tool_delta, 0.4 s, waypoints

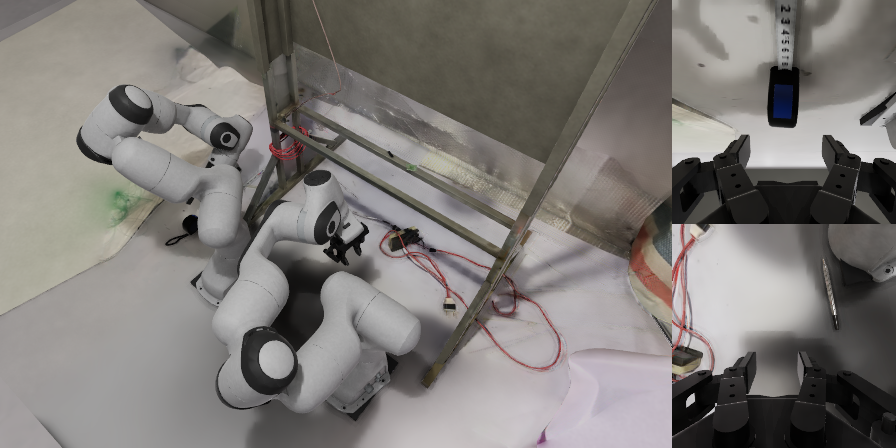R 44 1196 737, 27 96 -8, -77 16 -62, 38. L -469 1290 991, -51 57 -64, 78 -1 -63, 64. Camera 1383, 0 82 58, 100 0 0

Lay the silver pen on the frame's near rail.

R544592645493541470501 L500500500500500500501
